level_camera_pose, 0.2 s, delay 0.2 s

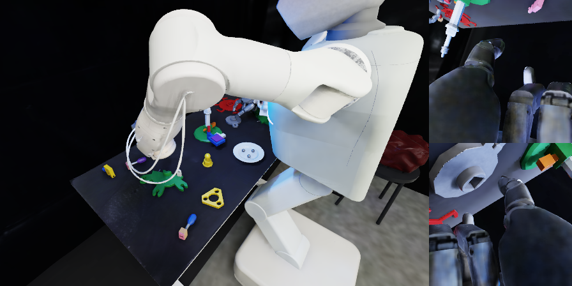R 127 571 1008, -61 79 -6, 10 0 -100, 57, tips -53 -62 203, -52 -130 203, -26 -75 100, -5 -78 93, 13 -85 83. L -216 440 653, 9 76 64, -88 -24 42, 43, tips -47 70 198, -46 122 199, -25 77 99, -4 79 94, 15 84 84. Camera 622, 0 62 79, 100 0 0
R532643502439579494510500400057t500500500i500500500m500500500r500500500l500500500 L446610413509576564412476542043t500500500i500500500m500500500r500500500l500500500

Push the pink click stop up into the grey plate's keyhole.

R532644502439579494510500400059t500499500i500501500 L446610413509576564413475542046
